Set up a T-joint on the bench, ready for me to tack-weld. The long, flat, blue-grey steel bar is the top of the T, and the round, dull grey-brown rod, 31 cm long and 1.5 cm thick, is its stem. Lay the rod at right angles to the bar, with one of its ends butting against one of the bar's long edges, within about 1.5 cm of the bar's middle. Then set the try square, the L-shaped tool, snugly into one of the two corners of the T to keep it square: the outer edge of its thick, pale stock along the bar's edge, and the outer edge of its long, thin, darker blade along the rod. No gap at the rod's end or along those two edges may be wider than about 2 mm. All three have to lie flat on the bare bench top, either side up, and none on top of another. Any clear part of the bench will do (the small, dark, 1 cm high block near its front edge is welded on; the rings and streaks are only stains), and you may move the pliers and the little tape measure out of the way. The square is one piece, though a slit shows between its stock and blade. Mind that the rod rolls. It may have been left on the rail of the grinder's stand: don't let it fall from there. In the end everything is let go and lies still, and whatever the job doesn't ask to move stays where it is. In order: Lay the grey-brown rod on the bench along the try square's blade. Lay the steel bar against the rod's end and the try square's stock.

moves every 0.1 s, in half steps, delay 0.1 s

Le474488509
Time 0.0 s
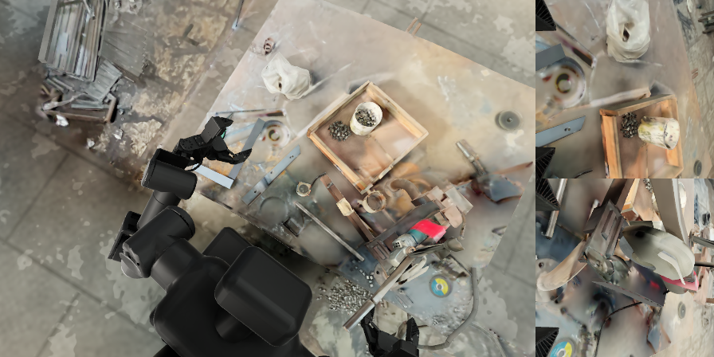C578 R591764211538557573589499454108e496722116 L484767339567560543554499416108e406753246

Le449474517
L492502504e438464521
L490502502e439460522
L490502502e441458521
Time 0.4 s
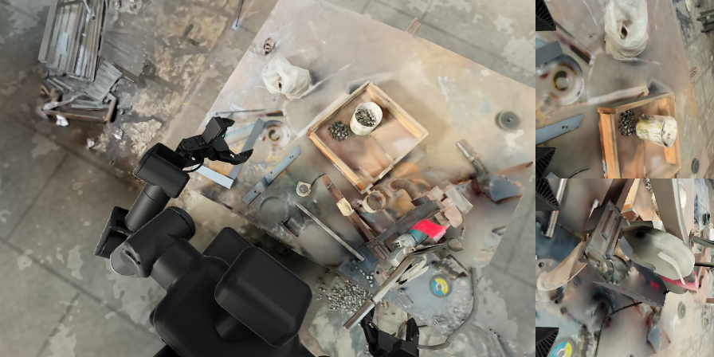C578 R591764211538557573589499454108e496722116 L485767338568559543554499416108e398748249

L492502504e444454523
L487502510e437446528
L484502513503498505500e436438530
L485500511e436434533
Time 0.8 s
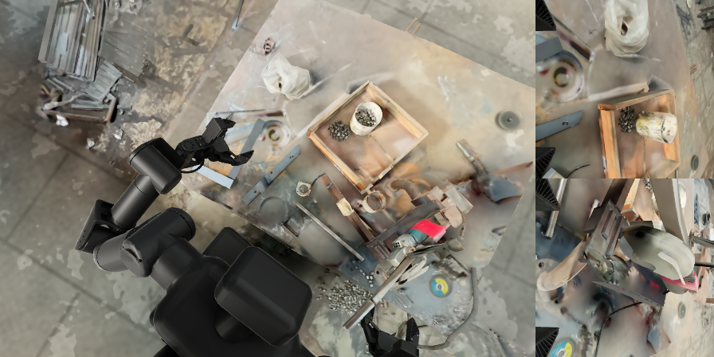C578 R591764211538557573589499454108e496722116 L485767338569560542553498415108e390742253

L491498508e438428534
L493500505e442424535
L497500503e445422537
Le451418540
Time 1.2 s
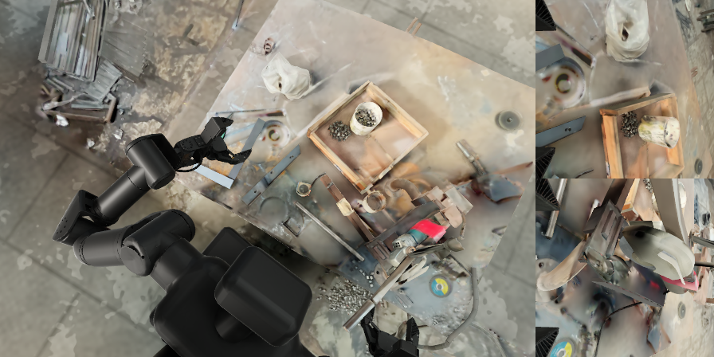C578 R591764211538557573589499454108e496722116 L484767339568560543553500415108e381732257

Le462432533
hold
hold
L503496503
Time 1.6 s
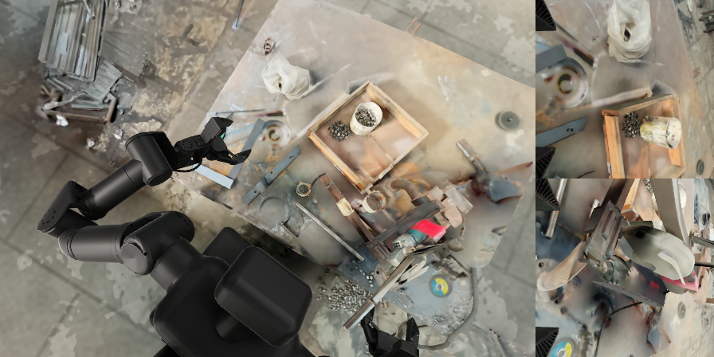C578 R591764211538557573589499454108e496722116 L483768339567560543554500416108e376724261

hold
hold
hold
hold
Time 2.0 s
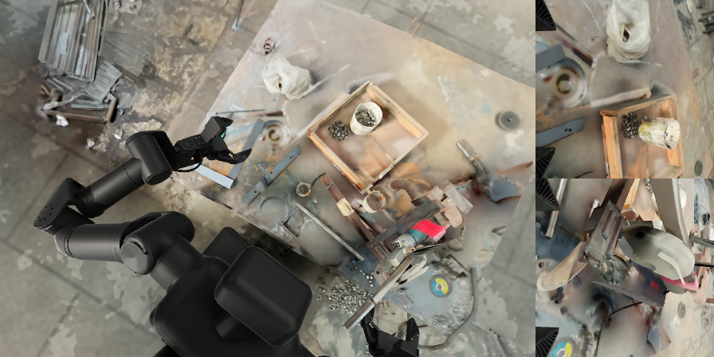C578 R591764211538557573589499454108e496722116 L483767339567560543554500416108e375722262

hold
hold
L518512479502510507460
L539522457504520514460
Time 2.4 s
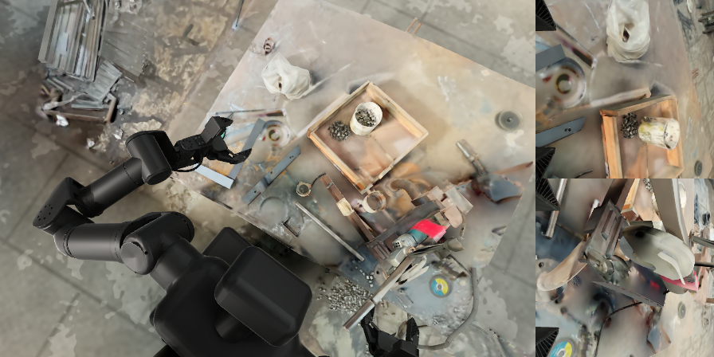C578 R591764211538557573589499454108e496722116 L484768338567561543553501415105e375721264

L536520457504520511460
L538518458504520511460
L543526452504522517460
L544522451504522514465
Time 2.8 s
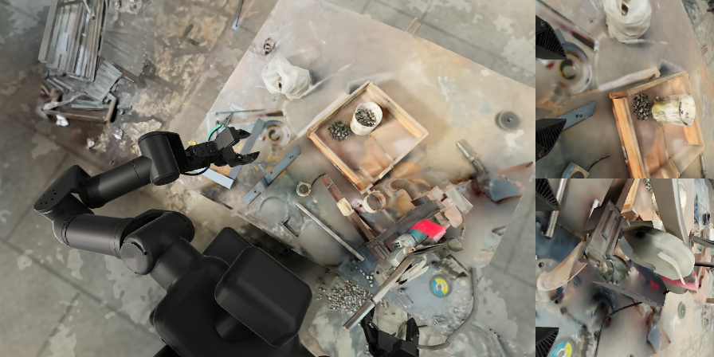C578 R591764211538557573589499454108e496722116 L492773330566567535540509409051e377718273

L544520451504524514478
L545526449504524517490
L541520454504522514500
L541520454505522512500
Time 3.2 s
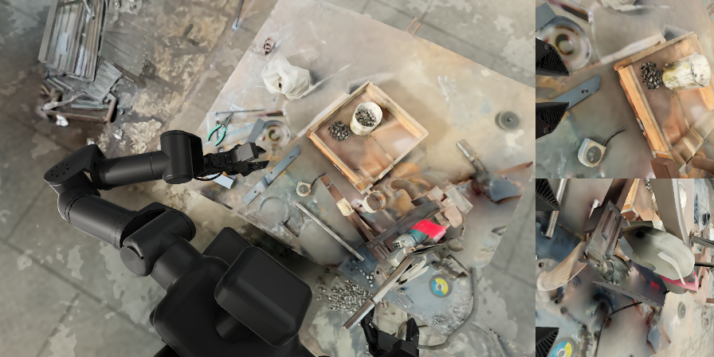C578 R591764211538557573589499454108e496722116 L500777321563573527524515404029e382716288

L544524451507524516500
L540522455506522515500e555514559
L545516459505524512500
L549520455506526515500
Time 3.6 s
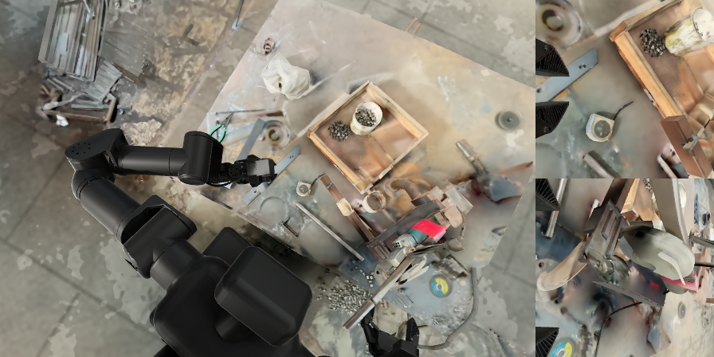C578 R591764211538557573589499454108e496722116 L507783312558579521507521402028e393719298

L547516456505522512500
L550514456504522511500
L548520452506524515500
L546516455505522512500
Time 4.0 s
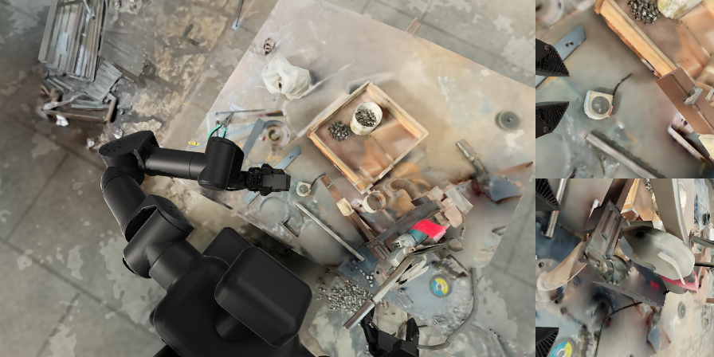C578 R591764211538557573589499454108e496722116 L515788303552584515489524403028e409729303

L546516455505522512500e586514531
L545524452506524515500e598506533
L543520458505522512500
L542518459507522514500
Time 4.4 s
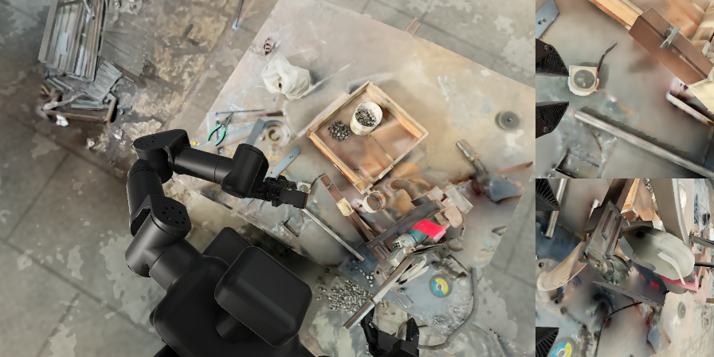C578 R591764211538557573589499454108e496722116 L524792294546588510473525407028e427732308

L543524455507524516500e607466540
L541520464506522515500
L540520465508522515500
L539522460508522515500
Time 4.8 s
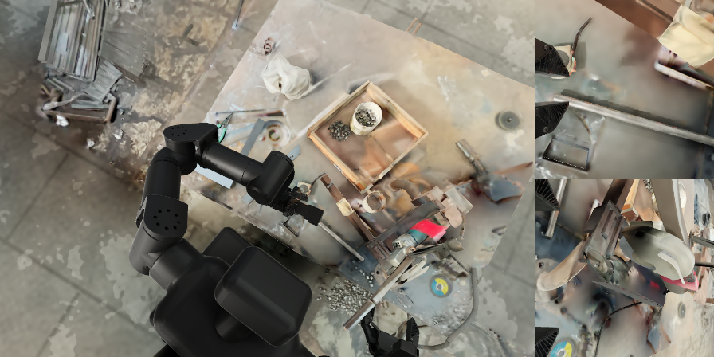C578 R591764211538557573589499454108e496722116 L530796286538592507458524412028e443729312

L536520463507520514500
L521512481504512508500
L517508483502510507500
L518510484502510507500e550466506
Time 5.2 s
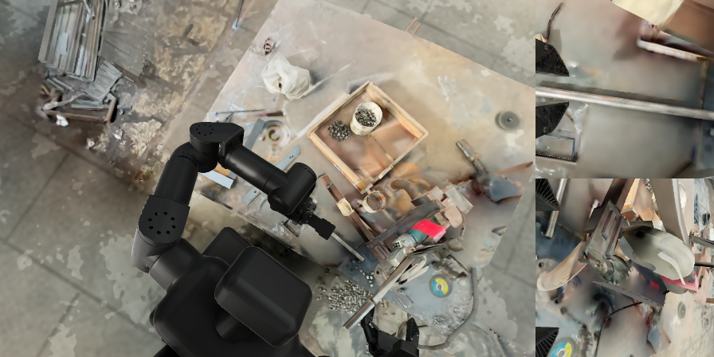C578 R591764211538557573589499454108e496722116 L536799279532595506447523419028e458725313

L520510480502510507500e552460507
L514508493506508505500
L512506492505508504500
L508506491502506504500e529470503
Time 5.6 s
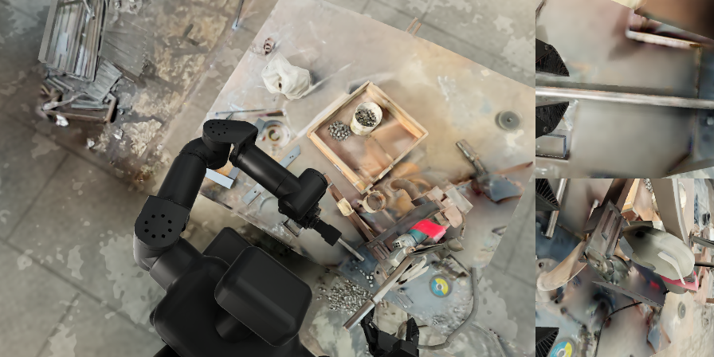C578 R591764211538557573589499454108e496722116 L540801276528596505440522423028e467719313

L508504494502504504500e529464506
L508504499505504504500
L508504496503506503500
L506504492500506503500e524470502
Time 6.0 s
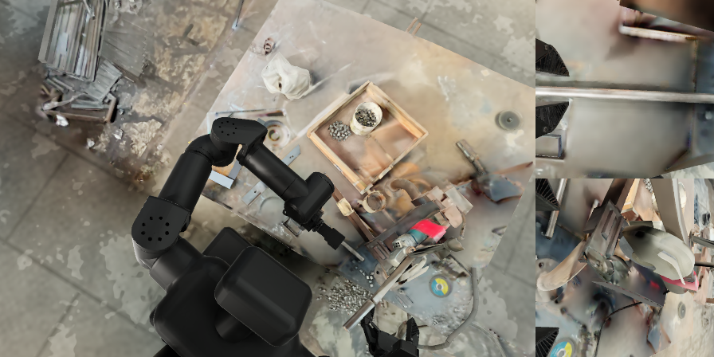C578 R591764211538557573589499454108e496722116 L541802274526596505438521424028e471715313

L503502497e517472504
L502500504
hold
hold
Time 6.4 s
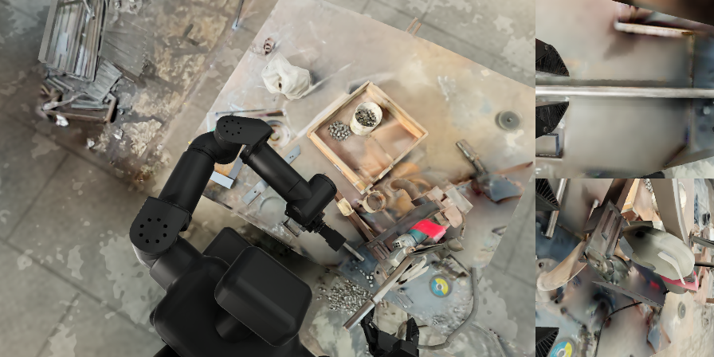C578 R591764211538557573589499454108e496722116 L542802274525597505437520425028e474712313

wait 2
L520516485
L540530468
L543542461500502500495
L536542470502502501495e547500469
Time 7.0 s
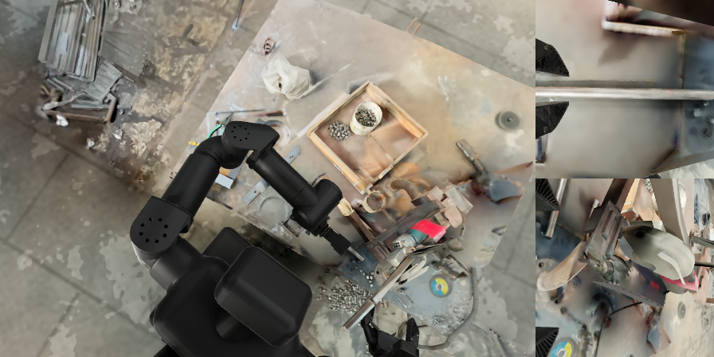C578 R591764211538557573589499454108e496722116 L547806270526596505437521426028e479713310

L526538478e539494475
L525528489
L512516495
L504518498
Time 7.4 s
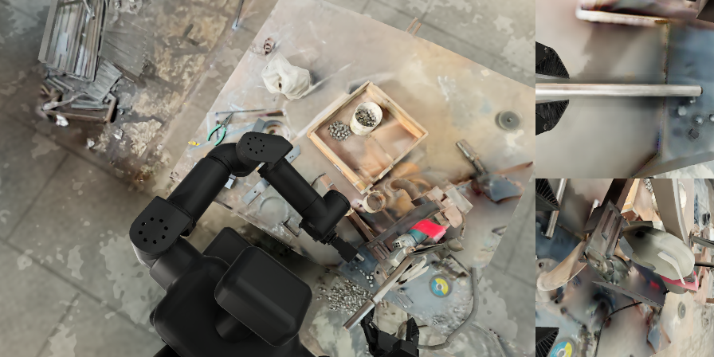C578 R591764211538557573589499454108e496722116 L553812266526596506436521426024e486714304

L502522501
L500524503
L500518500
L500514500
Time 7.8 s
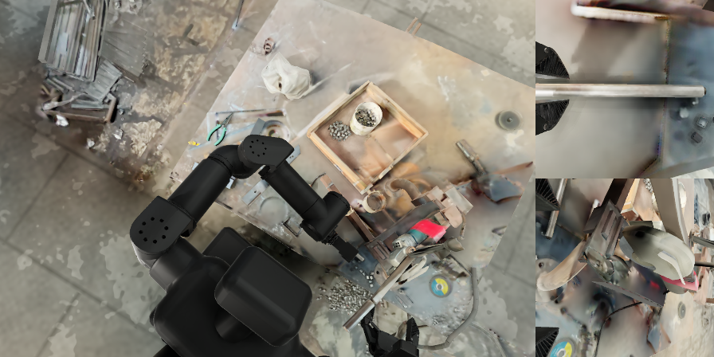C578 R591764211538557573589499454108e496722116 L554816266526596506436521426024e486715304

L500512500
L500514500
L500514500
L498512499
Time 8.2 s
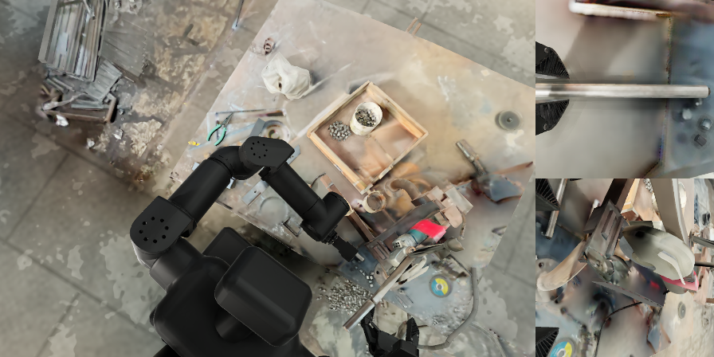C578 R591764211538557573589499454108e496722116 L554818267525597506436521426024e487716303

L497508500499502502476
L497506500499502502477
L499506504500500500484e493510499
L496504502500500500486e493512499
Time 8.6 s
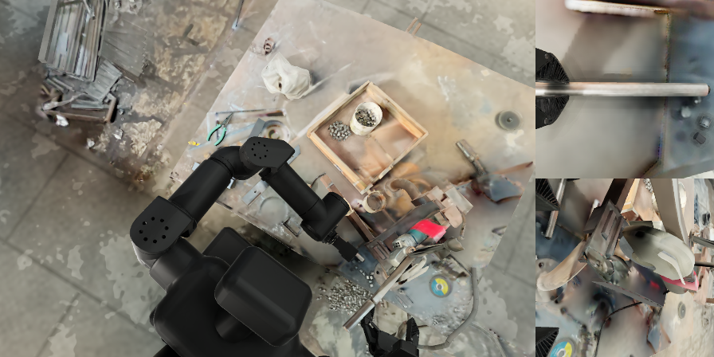C578 R591764211538557573589499454108e496722116 L555819266525597505435521427015e487716303

L494504500500500500486
L494504500500500500486
L496504502
L496504502
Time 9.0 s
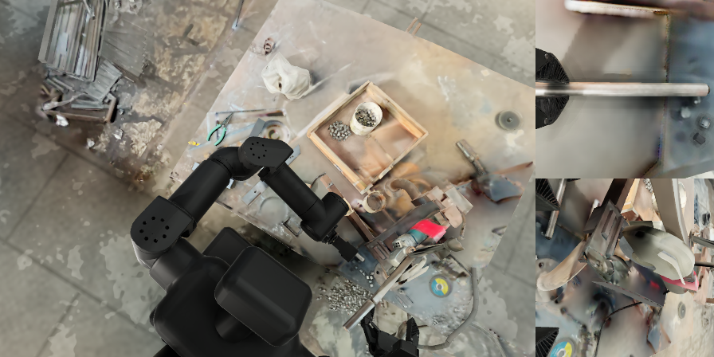C578 R591764211538557573589499454108e496722116 L555819266526596505435521427015e485716304

L496504502
L496504502
L496504502
L496504502
L496504502
L496504502
L496504502
L496504502
L496504502
L496504502
L496504502
L490480499
L483458499
L473444511
L464442527
L463464532
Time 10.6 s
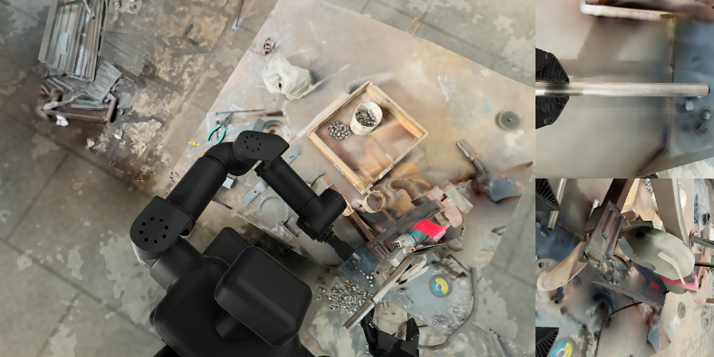C578 R591764211538557573589499454108e496722116 L547811269525597505435520426015e482714307

L479480522
L486492514
L488494514e494478513
L491494511e498476512
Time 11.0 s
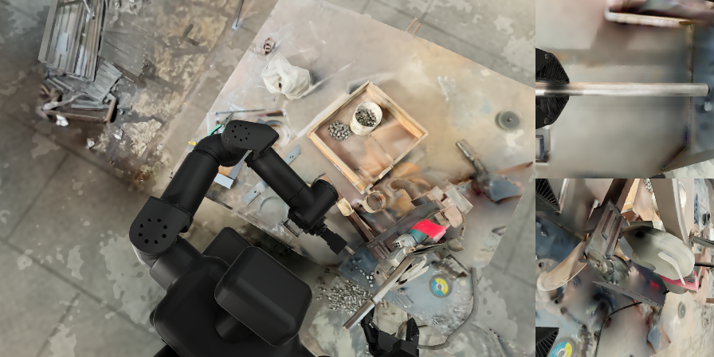C578 R591764211538557573589499454108e496722116 L544809272525597504435520426015e477712312

L494494513
L494494510
L492496506
L494496508
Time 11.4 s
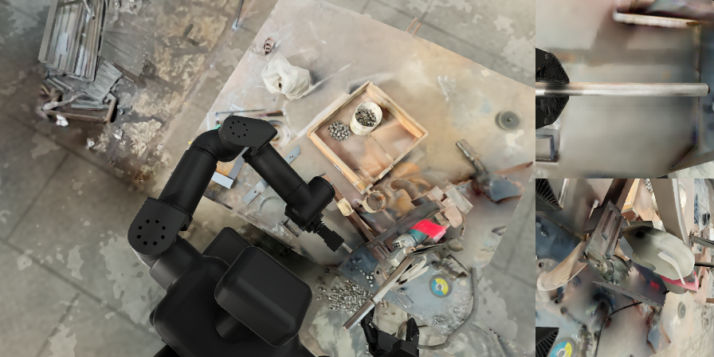C578 R591764211538557573589499454108e496722116 L541808274525597505435520426015e475709314

L495496506
L499496504
L503496500e504490501
L503496500e506490500
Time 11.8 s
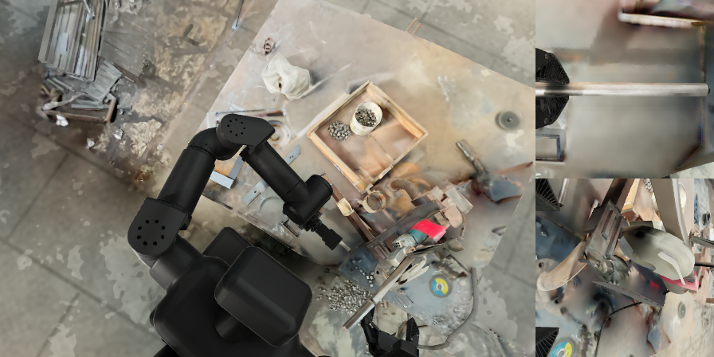C578 R591764211538557573589499454108e496722116 L540808275525597505436520426015e474708315

L503496503
L504496501
L503498497
hold
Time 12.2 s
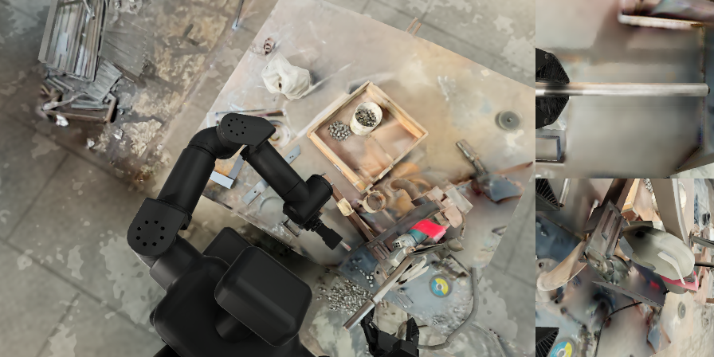C578 R591764211538557573589499454108e496722116 L541808275525597505435521427015e474708315

hold
L483500517500484500490
L466500537500468500490
L456502549499460502490
L456502549500458500490
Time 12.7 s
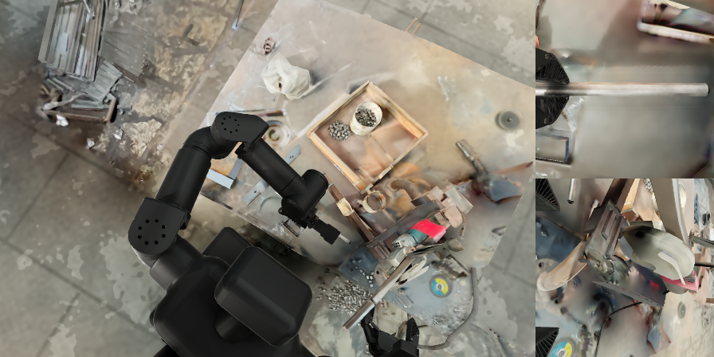C578 R591764211538557573589499454108e496722116 L537807279525596509446521418015e469710316

L456504549500460500490
L456504546499460502490
L459502549500460500490
L459502549500460500490
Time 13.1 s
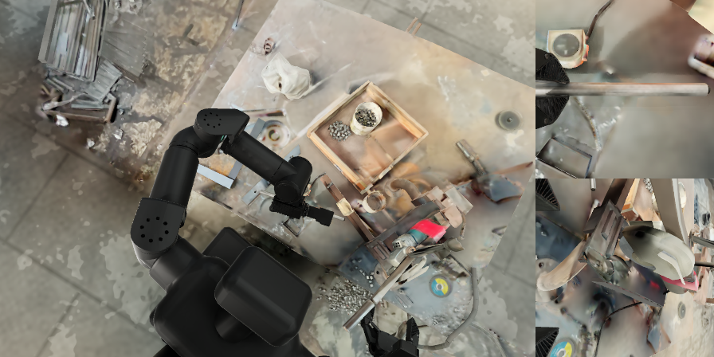C578 R591764211538557573589499454108e496722116 L528808289521597516472521406015e459713319

L455502548500460500490
L456502546500460500490
L456502546500460500490
L456502546500460500490
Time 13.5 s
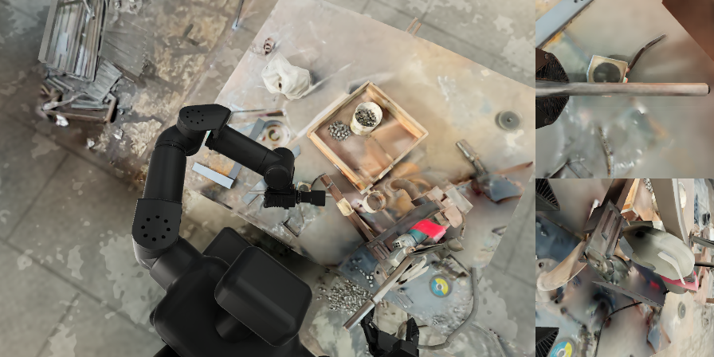C578 R591764211538557573589499454108e496722116 L519808299516596521499522402015e448714320

L456502546500460500490
L456502546498460499490e444510495
L456502546498460499490e445508493
L454504545499458502490
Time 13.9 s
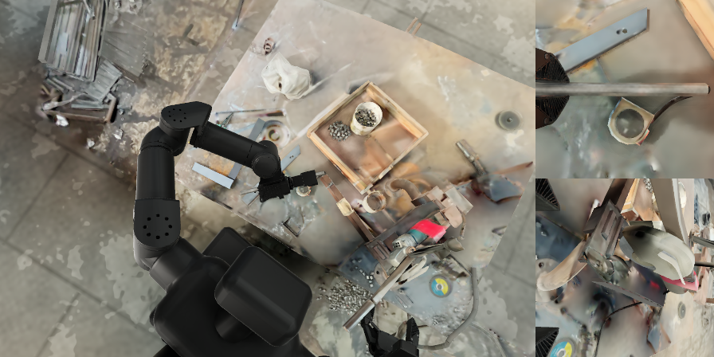C578 R591764211538557573589499454108e496722116 L511808309510596525527521406015e437715320

L454502545500460500490
L456502549500460500490
L453502550500460500490
L455502548500460500490
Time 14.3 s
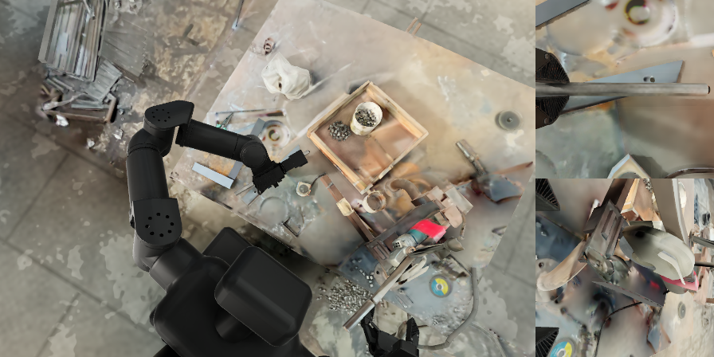C578 R591764211538557573589499454108e496722116 L501808319502597526556521419015e427714319

L453502550502460501490
L455502548502460501490
L455502548500460500490
L455502548500460500490
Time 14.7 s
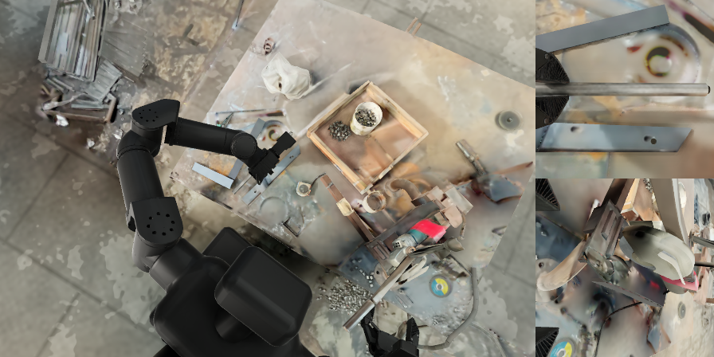C578 R591764211538557573589499454108e496722116 L492809328494597526576521438015e421713318

L471502531500476500490
L477510525500478500490
L478516523500474500490
L479516522502480501490
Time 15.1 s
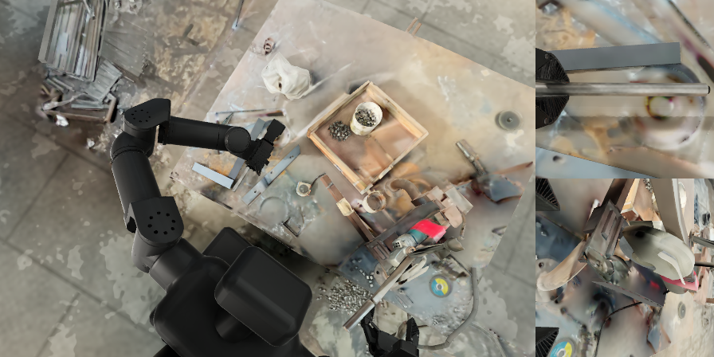C578 R591764211538557573589499454108e496722116 L487810334490596524586521454015e418712318

L488518511499492502490
L493520505
L495522503
L496520499
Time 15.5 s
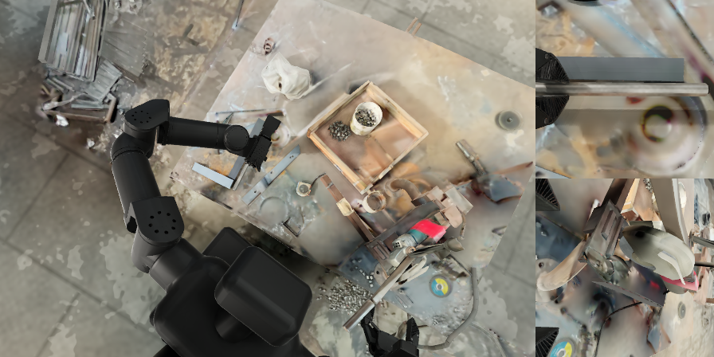C578 R591764211538557573589499454108e496722116 L486813336489597524588521457015e418713317

L497516500
L496514502
L496514502
L494514500
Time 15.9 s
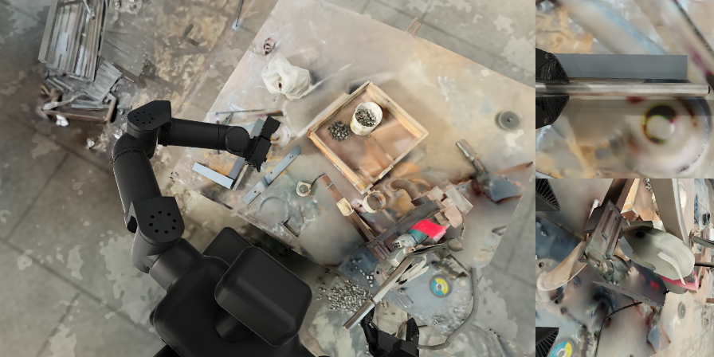C578 R591764211538557573589499454108e496722116 L485816336489597523588521457015e418714317

L497512500
L497508500
L497504500
hold
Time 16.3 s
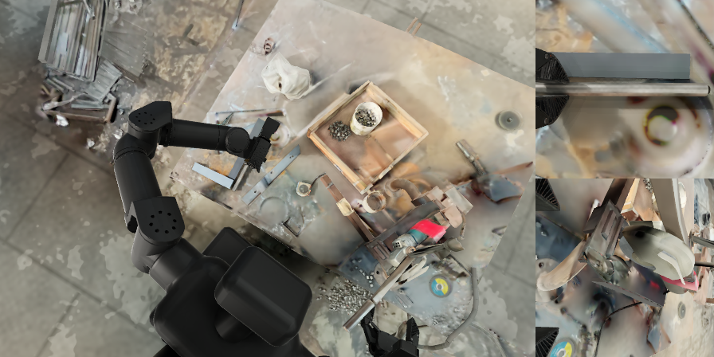C578 R591764211538557573589499454108e496722116 L485817336489597523588521457015e419715317

hold
L497506500
L496508499
L495508496
L495508496
L497506497500500500514
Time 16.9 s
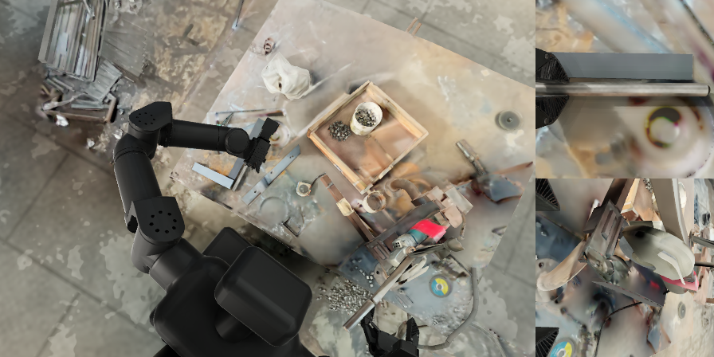C578 R591764211538557573589499454108e496722116 L484819336489597523588521457015e419715317

L498504499
hold
L500504497500500500496
L500504494500500500493
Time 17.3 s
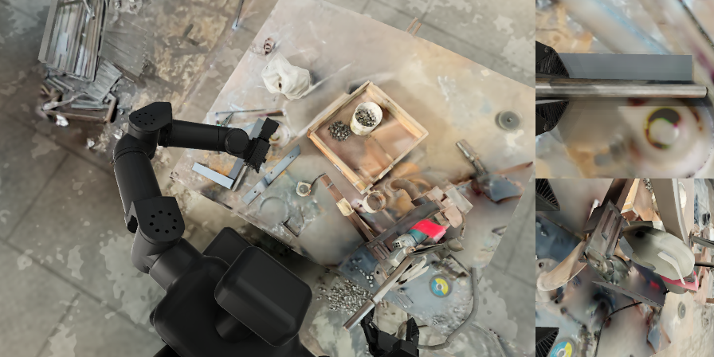C578 R591764211538557573589499454108e496722116 L484818336489596524588521457025e419715317

L498504496500500500494
L495504496
L497504497
L497504497
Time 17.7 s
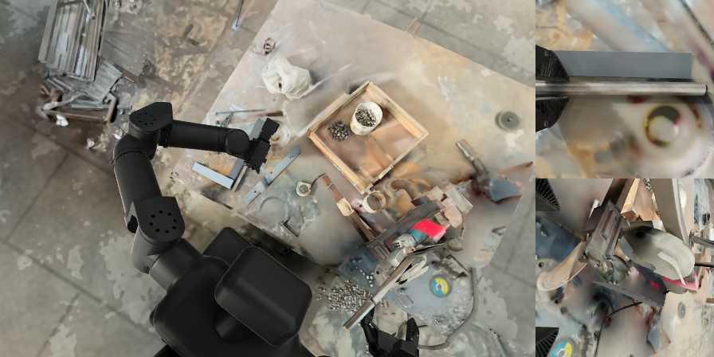C578 R591764211538557573589499454108e496722116 L485819336489596524588521457019e419715317

L496504499
L494500498
L493496499
L492498501
L493498502
L495498503
L493498505
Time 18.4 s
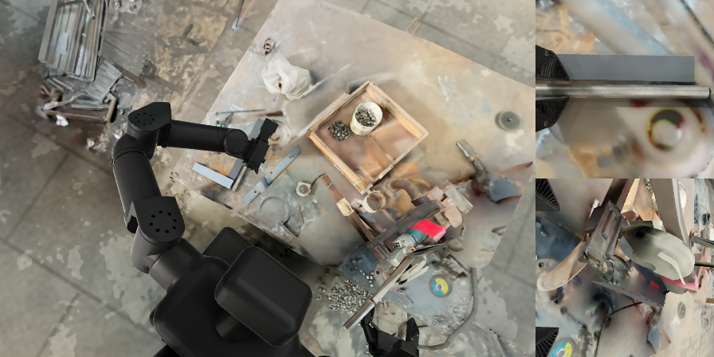C578 R591764211538557573589499454108e496722116 L483819336489596524588521457019e418715317

L495498506
L494498508
L494498508
L491498508
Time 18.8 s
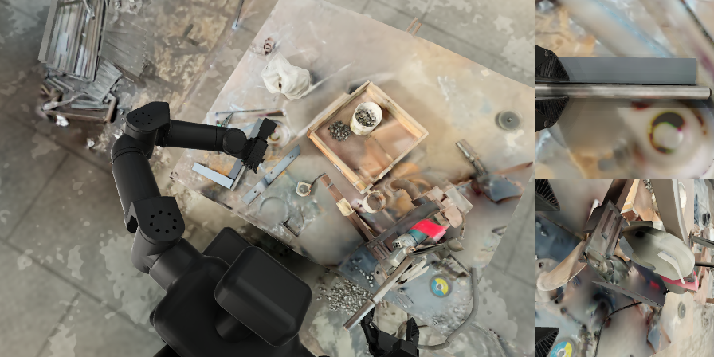C578 R591764211538557573589499454108e496722116 L483819336489597524588521457019e417714317

L495498506
L498498506
L499498504
L499498504
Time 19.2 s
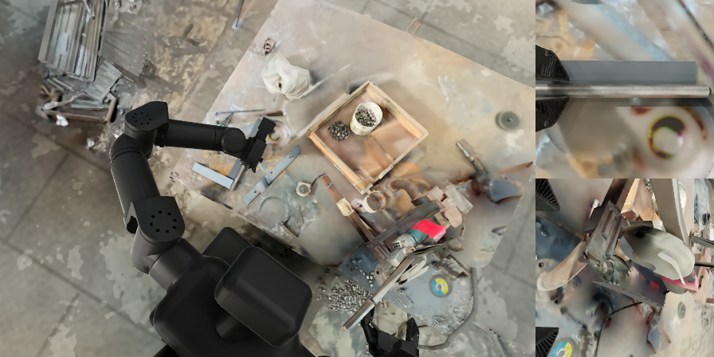C578 R591764211538557573589499454108e496722116 L482819337489597524588521457019e417714316

L499498504
L499498504
L500498503
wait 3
L500498503500500500510
L502498501500500500510
L502500501500500500508
hold
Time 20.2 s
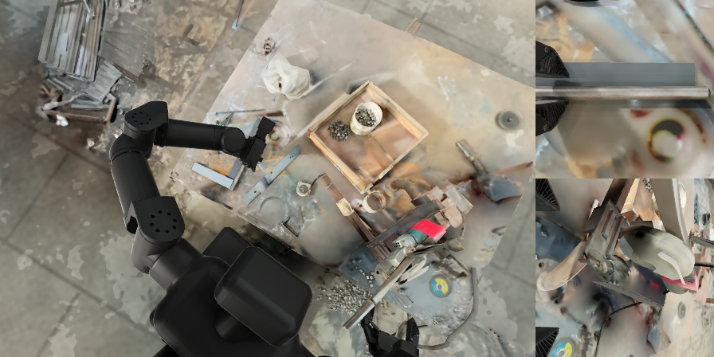C578 R591764211538557573589499454108e496722116 L481818337488596524588522457027e416714316

hold
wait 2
L505474497
L507450495
L520438483495506496524
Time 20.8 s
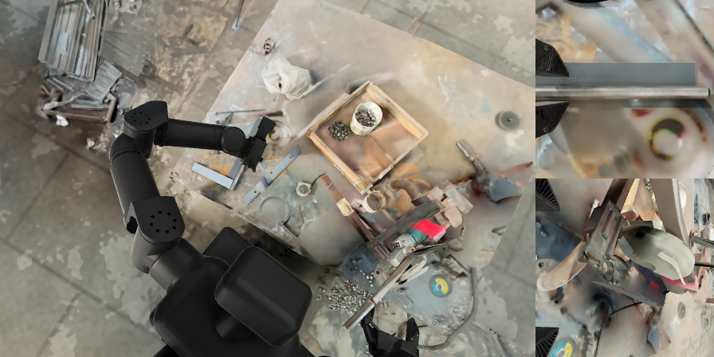C578 R591764211538557573589499454108e496722116 L482814336488596524588521457028e416712317

L529444469491512495524
L540460455487518494518
L544474448484520494507
L533486460488516495500
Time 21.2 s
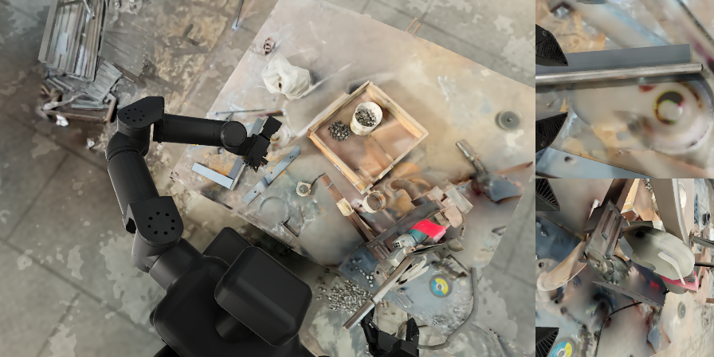C578 R591764211538557573589499454108e496722116 L487807329493598517584515448050e416710318

L531488463490516497500
L531488460487516497500
L532488462488514495500
L520490480494508498500
